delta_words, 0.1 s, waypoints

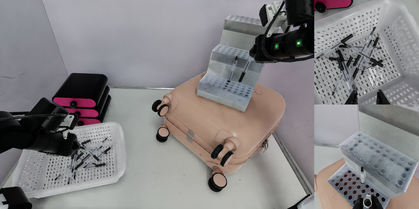R 295 236 516, -10 54 83, 99 1 12, 9. L -269 516 377, 18 85 49, 97 -9 -21, 23. Camera 685, 1 65 76, 100 -2 0

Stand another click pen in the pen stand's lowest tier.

R right 4 down 2 away 33 tipaway 2 ccw 3 close 9 L left 43 down 33 away 7 tipaway 1 ccw 12 tipleft 5 open 1
